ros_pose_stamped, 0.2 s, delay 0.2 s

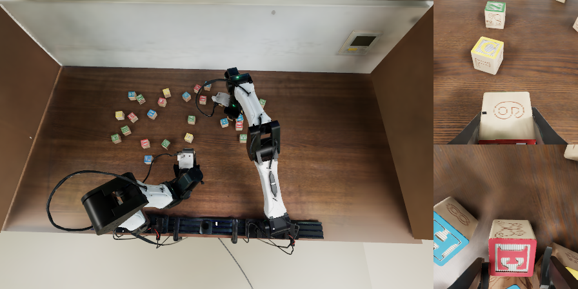R 488 -94 40, 2 6 -100, 92 -38 0, 42. L 271 81 51, 88 -2 -47, 2 -100 7, 30. Camera -9 -43 933, 36 2 -93, 4 -100 0
right_pose: {position: {x: 0.4879, y: -0.0937, z: 0.0397}, orientation: {x: -0.831, y: -0.556, z: -0.025, w: 0.017}}
right_gripper: {position: 0.0417}
left_pose: {position: {x: 0.2715, y: 0.0811, z: 0.0513}, orientation: {x: 0.856, y: 0.026, z: 0.516, w: 0.025}}
left_gripper: {position: 0.0302}

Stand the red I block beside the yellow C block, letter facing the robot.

right_pose: {position: {x: 0.4876, y: -0.0932, z: 0.0317}, orientation: {x: -0.834, y: -0.551, z: -0.024, w: 0.016}}
right_gripper: {position: 0.0425}
left_pose: {position: {x: 0.2882, y: 0.0919, z: 0.0403}, orientation: {x: 0.825, y: -0.003, z: 0.564, w: -0.020}}
left_gripper: {position: 0.0189}
